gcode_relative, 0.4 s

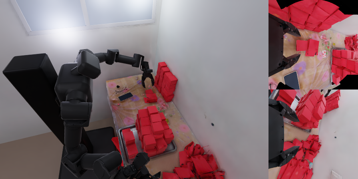R 378 -440 204, 75 31 -58, 39 -92 1, 108. L 548 301 88, 9 -54 -84, -99 -15 -1, 85. Camera 213 -674 1056, 13 70 -70, 98 -18 0

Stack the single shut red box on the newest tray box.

T2 G91 G1 X4.0 Y-23.0 Z-41.2 A0.1 B0.3 C0.1 S88.2
